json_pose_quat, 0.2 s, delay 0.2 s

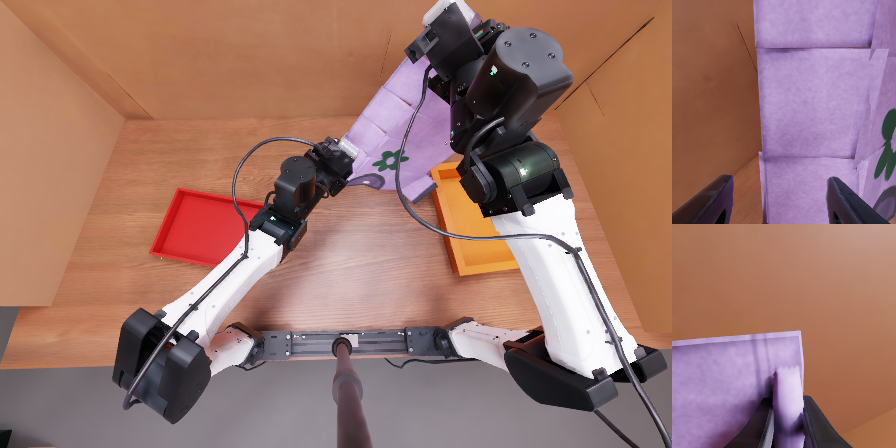R 444 -171 532, 99 -17 1, -10 -54 84, 11. L 412 13 291, 84 -51 -22, -55 -76 -35, 45. Camera 63 32 796, 33 -1 -94, -2 -100 0
{"right": {"position": [0.444, -0.171, 0.532], "rotation": [0.390, 0.647, 0.280, 0.593], "gripper": 0.011}, "left": {"position": [0.412, 0.013, 0.291], "rotation": [0.054, 0.700, -0.345, 0.623], "gripper": 0.045}}

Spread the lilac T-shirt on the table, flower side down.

{"right": {"position": [0.444, -0.171, 0.533], "gripper": 0.000}, "left": {"position": [0.423, 0.007, 0.299], "rotation": [0.066, 0.698, -0.339, 0.627]}}
